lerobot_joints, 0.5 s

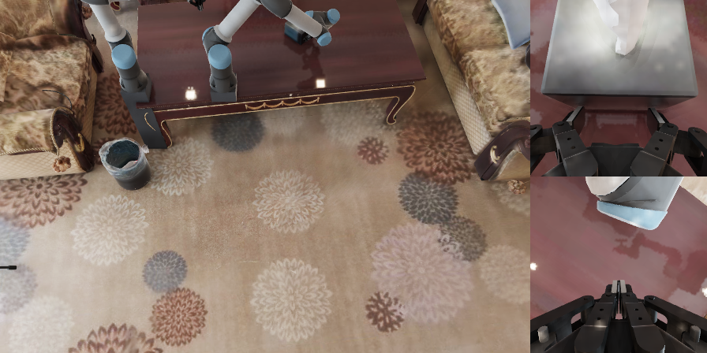R joints -70 -96 104 -101 -92 68, -271 139 886, 2 5 -100, 67 -75 -2, 1. L joints -74 -47 92 -119 -64 237, -401 758 554, -35 -37 -86, -72 70 -1, 70. Camera 1570 486 2444, -47 0 -88, 0 100 0
{"right_j1.pos": -70.5, "right_j2.pos": -95.5, "right_j3.pos": 104.0, "right_j4.pos": -100.8, "right_j5.pos": -92.2, "right_j6.pos": 68.0, "right_grip.pos": 2, "left_j1.pos": -73.8, "left_j2.pos": -47.0, "left_j3.pos": 92.0, "left_j4.pos": -118.8, "left_j5.pos": -64.3, "left_j6.pos": 236.9, "left_grip.pos": 83}

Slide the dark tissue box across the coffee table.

{"right_j1.pos": -57.1, "right_j2.pos": -70.5, "right_j3.pos": 91.7, "right_j4.pos": -121.2, "right_j5.pos": -103.2, "right_j6.pos": 67.8, "right_grip.pos": 0, "left_j1.pos": -67.1, "left_j2.pos": -45.9, "left_j3.pos": 89.0, "left_j4.pos": -115.4, "left_j5.pos": -65.4, "left_j6.pos": 232.1, "left_grip.pos": 83}
